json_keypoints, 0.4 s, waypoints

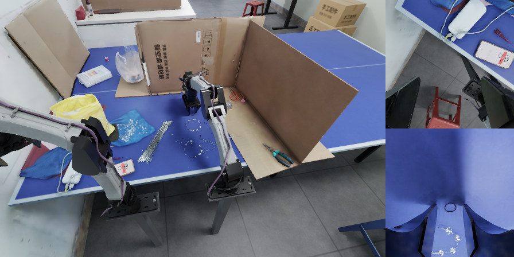R 515 -130 19, 25 5 -97, 15 -99 -1, 37. L 97 476 330, 45 31 -84, 57 -82 1, 87. Camera -306 14 793, 66 -12 -75, -18 -98 0
{"right": {"points": [484.2, -135.2, 134.5, 510.2, -101.5, 18.8, 519.0, -157.7, 18.3]}, "left": {"points": [43.1, 439.1, 430.6, 127.7, 431.9, 330.4, 66.8, 519.8, 329.7]}}

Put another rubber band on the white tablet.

{"right": {"points": [484.3, -135.2, 127.0, 508.6, -104.1, 10.8, 516.5, -155.1, 10.2]}, "left": {"points": [43.2, 439.0, 430.7, 127.9, 431.8, 330.4, 66.9, 519.8, 329.8]}}
